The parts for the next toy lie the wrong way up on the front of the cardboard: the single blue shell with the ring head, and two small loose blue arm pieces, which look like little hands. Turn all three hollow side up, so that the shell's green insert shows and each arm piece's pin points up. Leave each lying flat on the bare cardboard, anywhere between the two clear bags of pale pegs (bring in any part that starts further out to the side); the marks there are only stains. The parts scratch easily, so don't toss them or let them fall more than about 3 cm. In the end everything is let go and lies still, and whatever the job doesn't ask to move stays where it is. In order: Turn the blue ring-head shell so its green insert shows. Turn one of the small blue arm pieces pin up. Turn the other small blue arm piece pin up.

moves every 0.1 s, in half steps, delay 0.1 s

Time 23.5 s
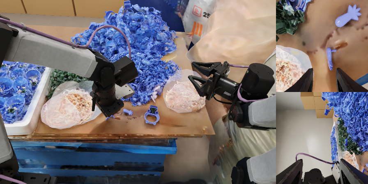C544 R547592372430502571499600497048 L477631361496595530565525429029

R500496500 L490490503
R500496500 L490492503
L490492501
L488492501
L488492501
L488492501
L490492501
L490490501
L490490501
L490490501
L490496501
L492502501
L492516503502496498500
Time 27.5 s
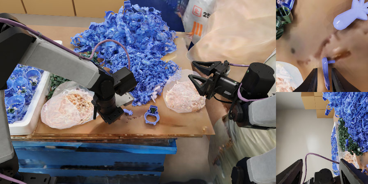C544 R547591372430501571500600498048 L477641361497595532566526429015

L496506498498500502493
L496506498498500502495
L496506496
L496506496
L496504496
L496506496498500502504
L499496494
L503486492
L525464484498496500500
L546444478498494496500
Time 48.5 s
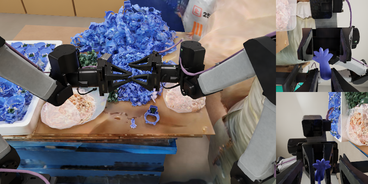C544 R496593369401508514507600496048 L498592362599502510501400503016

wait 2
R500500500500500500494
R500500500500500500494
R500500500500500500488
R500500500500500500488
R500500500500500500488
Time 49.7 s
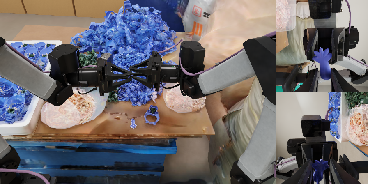C544 R496593369401508514507600496023 L498592362599502510501400503016

R500500500500500500494
R500500500500500500494 L500502500500500500526
R500500500500500500504 L500502500500500500526
L500502500500500500516
hold
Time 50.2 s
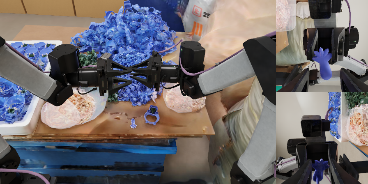C544 R496593369401508514507600496023 L498592362599502510501400503041

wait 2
L486502499
L474502498
R510506499 L436504506498494500500
R522510496 L401506511498486500500
R524542496494502482500 L379508533498466500510
R521572492487502467500 L378506547498450500510
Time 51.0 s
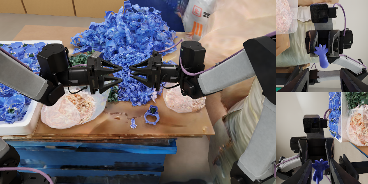C544 R497593370401508515508600497023 L488591365599501516500400501043

R515592489475502442500 L399506555496450500511
R509588489469504426500 L415508564496452500506
R509578489466506415500 L441514556494466501510
R512588473461508405500 L456518544492478501507
R523604464457512400500 L474518526492488501500
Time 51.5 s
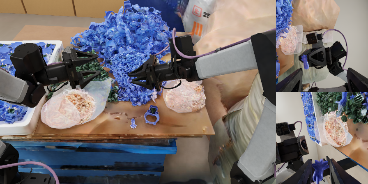C544 R496604373410541516539591485023 L471589374592499540500400499060

R533620461452516396500 L484518520492492501500
R541630462452522392500 L491514513494494501500
R547624462454524390500 L493512513494494501500
R551610463460526391500 L493512513494494501500
R557598465464530393500 L491512513494494501500
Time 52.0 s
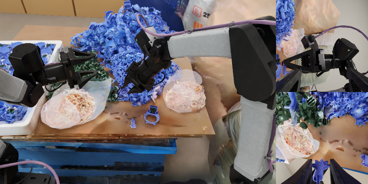C544 R492619373448585510578552466023 L469590375591500542500400500062

R563600464469528402500 L493512513494494501500
R565600464472528412500 L493512513494494501500
R567594464478520436500 L493512511494494501500
R559582466484514455500 L493512511494494501500
R552556471489510473500 L493512511494494501500
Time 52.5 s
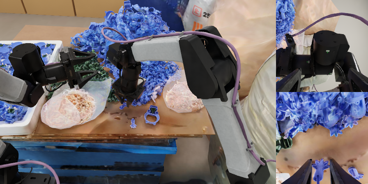C544 R493637372490599503587510452023 L469590376591500543500400500062

R542542474490506481500 L493512511494496501500
R536532475490504483500 L493512511494496501500
R530524477491502485500 L493512511494496501500
R530520477491502487518 L493512511494496501500
R530520475489502487518 L493512511494496501500
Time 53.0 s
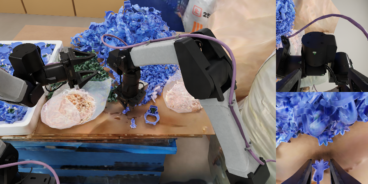C544 R496641371495600503586506450025 L469590376590500543500400500062

R530518475489502487513 L493512511494496501500
R532520473489502485500 L493512509494496501500
R532518473489502485500 L495510507496496500500
R532520473489502485500 L496506504
R532504473489502487500 L498506504
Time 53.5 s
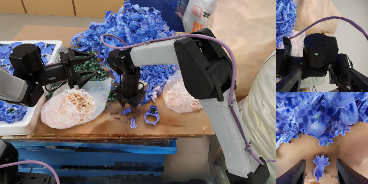C544 R496641371495600503586506450040 L468591377590500544500400501062

R532490473489502487500 L498506502
R534450473491502485500 L498504502
R534410475493502485500 L498504502
R551370469510502477510 L498504502
R571344459525502470510 L498504502
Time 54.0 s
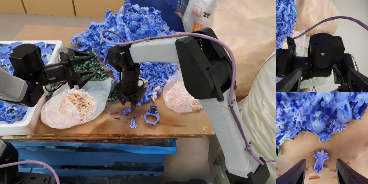C544 R496636372497600504586505450042 L468591377590501544500400501062

R589352446529502467516 L498504502
R601376445527504467511 L498504502
R600430453513506469516
R589466462503506472511
R568488472498506478506
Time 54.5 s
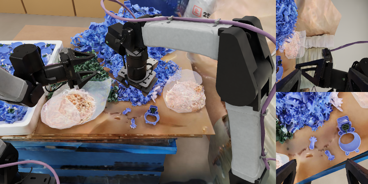C544 R504612367505597523587507451068 L468592377590501544500400502062

R554494475496504482500
R544490478497504486500
R538486478497502488500
R538486478497502488500
R538486478495504488500
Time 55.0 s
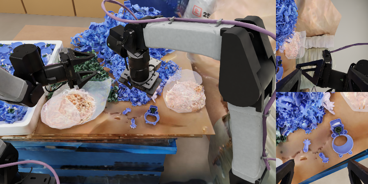C544 R507613366509597523587504450070 L468592377589501545500400502062

R538486478495504488500
R538486478495502488500
R536486479497502488500
R536486479497502490500
R536486479497502488500
R536486481497502490500
R536486481497502490500
R536486481495502490500
R536486479495502488500
R534486479495502488500
R534486479495502490500
R534486479497502490500
R534486479497502490500
R500500500500500500500
R500500500
R504500498
R509500493
R513502489495500494500
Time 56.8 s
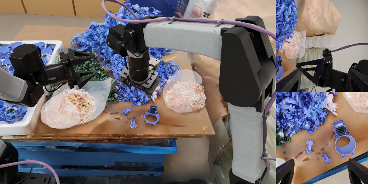C544 R506612367507597525587507450070 L468592377589501545500400502062

R515502487493500495500
R517504486493500493500
R517504484493500493500
R519502484493500493500
R519504484493500493500
R519504484493500493500
R519504484493502493500
R519504484493502493500
R519504484493500493500
R519504484493500493500
R519504484493500493500
R520504482491500491500
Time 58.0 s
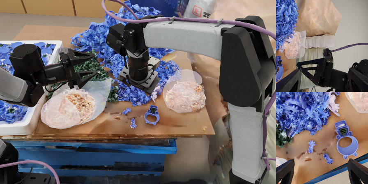C544 R505612368506596526586508450070 L468592377589501545500400502062

R520504482491500491500
R520504482491500491500
R520504482491502491500
R520504482491502491500
R519504484493500493500
R517504486493500493500
R517504486493500493500
R513504489495500494500
R504502496498500498500
R500500500500500500500
hold
R504502498
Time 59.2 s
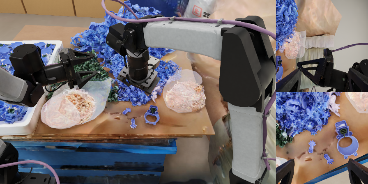C544 R505612368505596527586509450070 L468592377589501545500400502062

R506502495
R507502493
R507502491
R509502491
R509502491
R509502491
R507502491
R509502491
R509502491
R509502491
R509502491
R509502491
R507502491
R507502493
R506502495
R506502495
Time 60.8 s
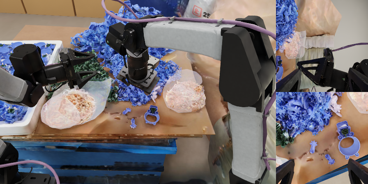C544 R504612368505596527586509450070 L468592377589501545500400502062

R504502496
R504502496
R504502496
R504502496
R504502496
R504502496
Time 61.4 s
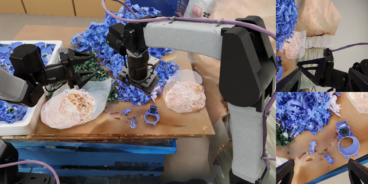C544 R504612368505596527586509450070 L468592377589501545500400502062

done
